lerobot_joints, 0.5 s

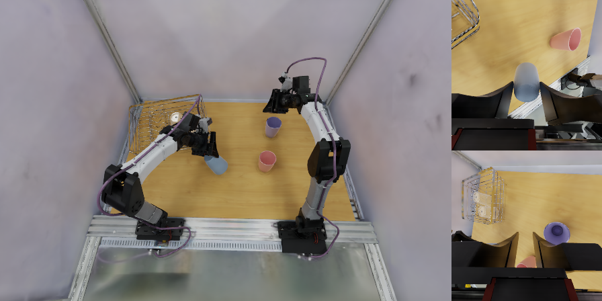R joints 5 115 108 -38 -31 10, 501 -166 213, 56 56 -61, 32 -82 -47, 33. L joints -25 85 68 -40 22 -19, 283 92 159, 29 -55 -78, -29 -83 47, 61. Camera -170 16 945, 52 1 -86, 3 -100 0
{"right_j1.pos": 5.3, "right_j2.pos": 114.8, "right_j3.pos": 108.4, "right_j4.pos": -38.1, "right_j5.pos": -30.8, "right_j6.pos": 9.6, "right_grip.pos": 38, "left_j1.pos": -24.9, "left_j2.pos": 85.2, "left_j3.pos": 68.3, "left_j4.pos": -40.3, "left_j5.pos": 22.0, "left_j6.pos": -18.9, "left_grip.pos": 71}

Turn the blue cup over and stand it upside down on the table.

{"right_j1.pos": 8.9, "right_j2.pos": 122.2, "right_j3.pos": 116.0, "right_j4.pos": -48.6, "right_j5.pos": -14.6, "right_j6.pos": -3.9, "right_grip.pos": 39, "left_j1.pos": -35.6, "left_j2.pos": 91.9, "left_j3.pos": 74.5, "left_j4.pos": -47.8, "left_j5.pos": -0.3, "left_j6.pos": -19.1, "left_grip.pos": 23}
